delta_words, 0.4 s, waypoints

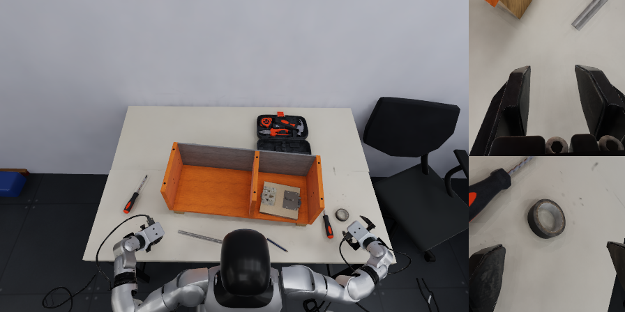R 481 1025 347, -13 58 80, 66 -55 51, 84. L -263 1020 313, 36 75 55, 54 31 -78, 35. Camera 1094, 2 84 54, 100 -2 0

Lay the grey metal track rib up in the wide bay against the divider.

L right 125 down 11 near 11 tipnear 11 cw 24 tipleft 2 close 1
